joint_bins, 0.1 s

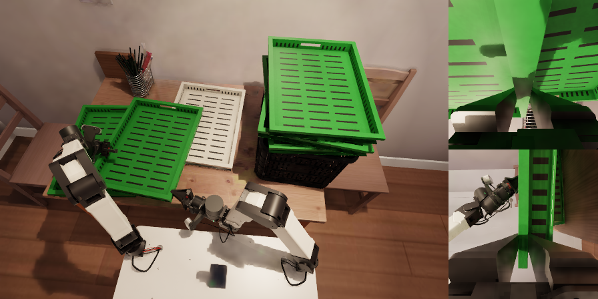R joints 69 127 48 78 1 -90, 188 188 115, 37 93 -3, -3 -2 -100, 11. L joints 39 103 67 -24 28 39, 374 508 98, 62 -8 -78, 13 99 -1, 16. Camera -177 -16 1004, 54 3 -84, 8 -100 2

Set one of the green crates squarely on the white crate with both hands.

125 124 118 135 126 128 0 120 123 122 132 125 122 0
